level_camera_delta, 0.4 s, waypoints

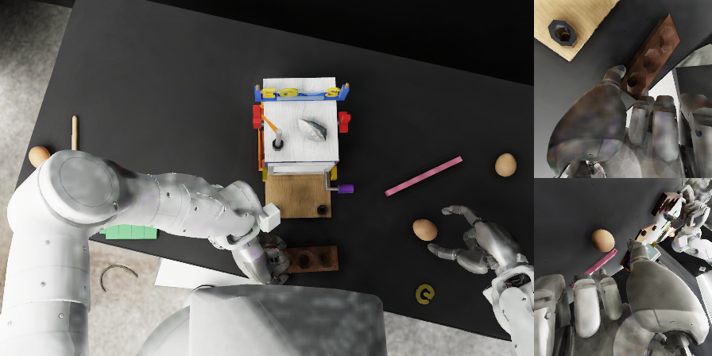R 375 947 24, -59 79 17, -46 -16 -87, 71, tips -57 -55 200, -55 -142 201, -24 -78 96, -5 -82 91, 16 -87 80. L 39 991 -31, 74 68 1, 5 -5 -100, 52, tips -50 65 199, -50 128 200, -25 77 99, -5 79 94, 14 83 85. Camera 1012, 0 99 15, 100 0 0

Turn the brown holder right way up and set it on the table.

R500500500500500500502t500500500i500501500 L500504500500500500478t500500500i500500500
